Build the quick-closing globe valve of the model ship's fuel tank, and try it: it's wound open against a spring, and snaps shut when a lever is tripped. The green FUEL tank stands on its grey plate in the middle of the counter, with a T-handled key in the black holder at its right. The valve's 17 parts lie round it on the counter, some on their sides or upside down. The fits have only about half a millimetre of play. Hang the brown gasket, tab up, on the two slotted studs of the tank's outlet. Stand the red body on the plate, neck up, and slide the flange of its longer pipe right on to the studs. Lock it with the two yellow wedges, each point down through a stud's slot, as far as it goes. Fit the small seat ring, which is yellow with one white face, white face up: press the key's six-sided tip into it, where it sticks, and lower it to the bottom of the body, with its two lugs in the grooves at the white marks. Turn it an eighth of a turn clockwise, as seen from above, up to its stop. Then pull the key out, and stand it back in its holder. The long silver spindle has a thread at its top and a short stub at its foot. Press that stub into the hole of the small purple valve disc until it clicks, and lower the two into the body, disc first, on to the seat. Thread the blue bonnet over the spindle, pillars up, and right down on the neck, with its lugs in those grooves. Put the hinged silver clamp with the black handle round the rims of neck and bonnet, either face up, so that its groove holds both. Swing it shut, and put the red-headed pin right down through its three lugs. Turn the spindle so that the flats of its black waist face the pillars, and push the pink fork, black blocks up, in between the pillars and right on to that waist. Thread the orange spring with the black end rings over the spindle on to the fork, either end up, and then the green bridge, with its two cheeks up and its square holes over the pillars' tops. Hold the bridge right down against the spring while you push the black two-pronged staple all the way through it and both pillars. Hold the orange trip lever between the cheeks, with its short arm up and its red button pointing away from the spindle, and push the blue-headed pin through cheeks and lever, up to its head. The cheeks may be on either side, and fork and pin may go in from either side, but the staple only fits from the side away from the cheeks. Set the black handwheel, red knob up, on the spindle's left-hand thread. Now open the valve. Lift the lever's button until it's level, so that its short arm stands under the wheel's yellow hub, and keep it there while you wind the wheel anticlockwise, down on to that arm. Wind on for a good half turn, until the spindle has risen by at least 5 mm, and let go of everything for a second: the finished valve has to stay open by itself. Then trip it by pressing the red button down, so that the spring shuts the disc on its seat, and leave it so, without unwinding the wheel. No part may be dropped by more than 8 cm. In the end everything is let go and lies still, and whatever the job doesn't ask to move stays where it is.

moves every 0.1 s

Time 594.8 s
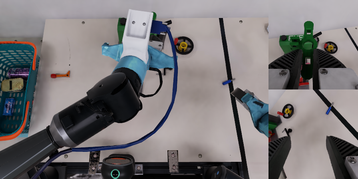C573 R567630279494576565573547451059 L502610316524557578597494475018

R463505509504491514500 L484499502498496501490
R461503513505490515500 L484500502498496502490
R468502510505492512500 L487500501498497501490
R471501511504493512500 L486501501498497502490
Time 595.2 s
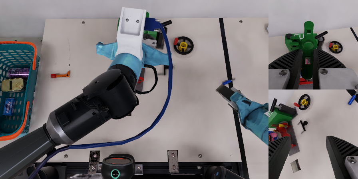C573 R557630282479570568570559460059 L498611317520559578598496478018

R473502512503493511500 L485501501498497502490
R479503509502495509500 L487500500498497501490
R481503508502495508500 L488502500498497501490
R482503507501496508500 L489502500498497501490
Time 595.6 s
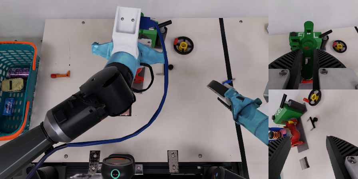C573 R550630286468565569565568466059 L495612318517561578598497481018

R482503506501496508500 L489503500498497501490
R486503504501497506500 L490501499
R488503503500497505500 L493502499
R489503503500497505500 L495502499
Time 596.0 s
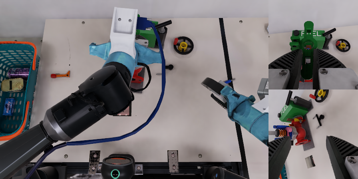C573 R546630287462561569561573469059 L493613318514562577599498483018

R489503502500497505500 L496502499
R489503502500498505500 L497502499
R488503502500498505500 L498501499
R490503502500498504500 L500499500
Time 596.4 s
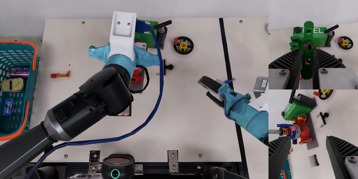C573 R543629289459559570558576470059 L492616317513564576599499484018

R493503501499498503500 L500496501
R495503499 L500494501
R497503499 L500493501
R497503498 L500492501
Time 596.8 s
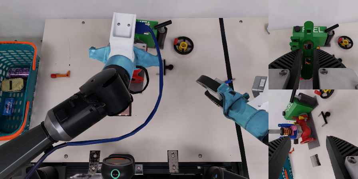C573 R542630289458558569557577470059 L492617317513564576599499484018

R497503498 L500492502
R497503498 L500494501
R497502498 L500495501
R498502498 L500497501
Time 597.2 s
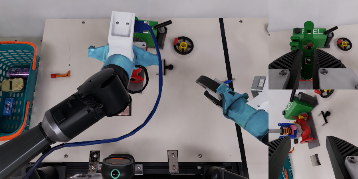C573 R542630289457558569557577471059 L492615317514563577599498484018

R498501499
hold
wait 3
L502498500
L502497500500499500490
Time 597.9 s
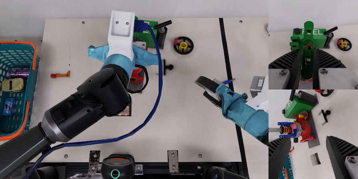C573 R542630289456559568557577471059 L492615318514562577599497484018

L502497500
hold
L499504500
L499505500
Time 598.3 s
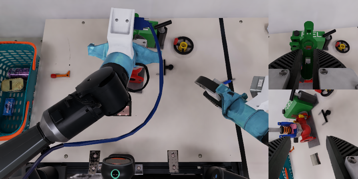C573 R542630289456559568557577471059 L492613318515561578599496484018

L498506500
L499505499
L499504499
L500502499
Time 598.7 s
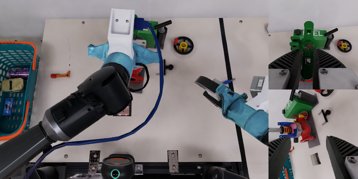C573 R542630289456559568557577471059 L492614318513562577599497485018

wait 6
L501500500
hold
hold
hold
hold
hold
L501502500
L501503499
L501504499
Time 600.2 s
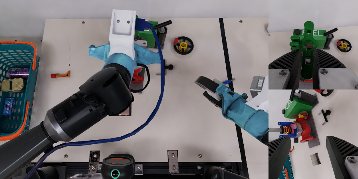C573 R542630289456559568557577471059 L492614318513562577599497485018

L501506499
L500507499
L500508499
L501508499
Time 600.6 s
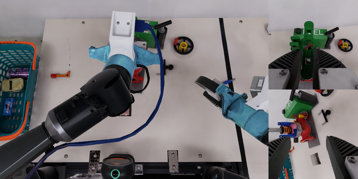C573 R542630289456559568557577471059 L492616318512562577599498486018

L502507500
L503506500
L503505500
L503506500
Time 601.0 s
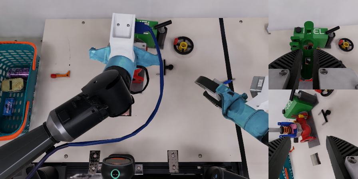C573 R542630289456559568557577471059 L492617318512562577599498486018

L503506500
L503507499
L503507499
L503508499
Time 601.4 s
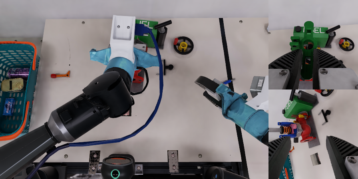C573 R542630289456559568557577471059 L492619318512562577599498486018

L503509500
L503510500
L503511500
L502511500
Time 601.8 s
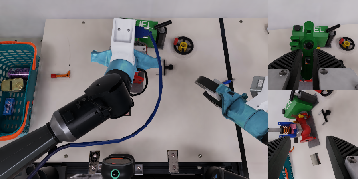C573 R542630289456559568557577471059 L492621318512562577599498486018

L502512500
L501513499
L500513500
L501510500
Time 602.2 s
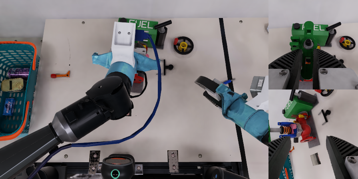C573 R542630289456559568557577471059 L492623318513562577599498486018

L501507500
L500504500
L500504500
L501504500
